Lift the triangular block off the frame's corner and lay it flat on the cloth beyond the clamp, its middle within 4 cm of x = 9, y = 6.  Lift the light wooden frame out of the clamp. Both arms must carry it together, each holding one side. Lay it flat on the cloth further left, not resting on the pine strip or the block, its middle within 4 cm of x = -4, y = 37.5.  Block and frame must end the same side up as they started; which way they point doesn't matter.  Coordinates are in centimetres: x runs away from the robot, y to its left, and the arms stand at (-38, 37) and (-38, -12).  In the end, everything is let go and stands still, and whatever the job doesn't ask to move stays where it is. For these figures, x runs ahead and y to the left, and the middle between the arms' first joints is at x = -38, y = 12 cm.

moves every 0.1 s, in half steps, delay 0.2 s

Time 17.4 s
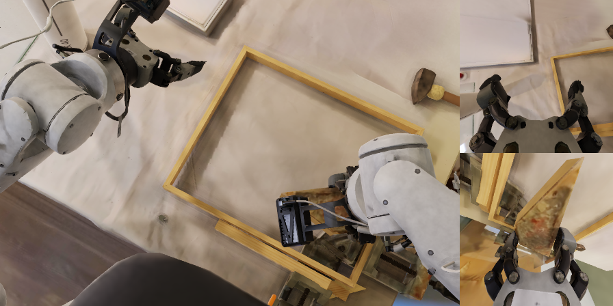C576 R550694278501600502490498599078e592613214 L481674342547559565580502440120e393684274

R507522587502524499490
R506518567500518500490
R505512548500514500490
R502506524500508500490
R502504508
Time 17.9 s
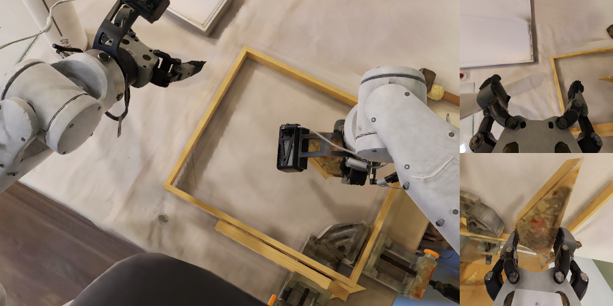C576 R552698299502600503509497600078e583616228 L481674342547559565580502440120e393684274

hold
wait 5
R501516502502498499490
R501532502
R498540499501496502490
R498538499
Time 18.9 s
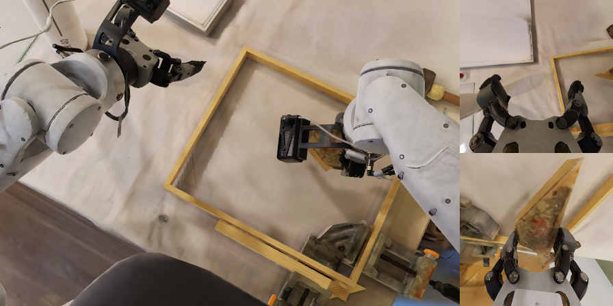C576 R553701301503600504511496599078e582618230 L481674342547559565580502440120e393684274

R497532497
R498526499
R498516501
R500508500
R501500502500500500515
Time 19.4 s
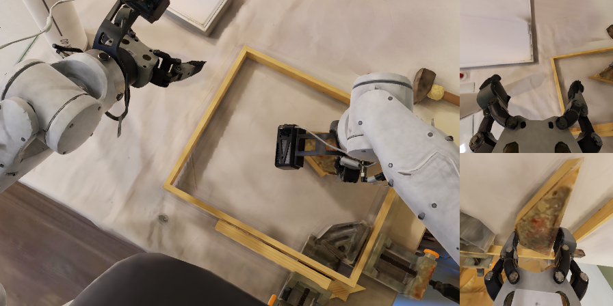C576 R552709301502600503509496599078e583623231 L481674342547559565580502440120e393684274

R501498502500500500515
R501498502500500500513
Re496488501
Re496488501
hold
